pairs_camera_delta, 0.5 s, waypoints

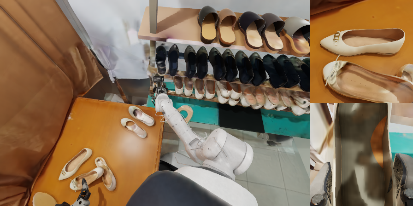R 35 -133 982, -8 -61 79, 100 -8 4, 61. L -400 419 624, -72 -49 49, 66 -69 29, 120. Camera 953, 0 -42 -91

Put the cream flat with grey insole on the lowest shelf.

R: position x=+0 y=+0 z=+1 rotation rx=-0.1 ry=-0.1 rz=-0.2 grip=+15
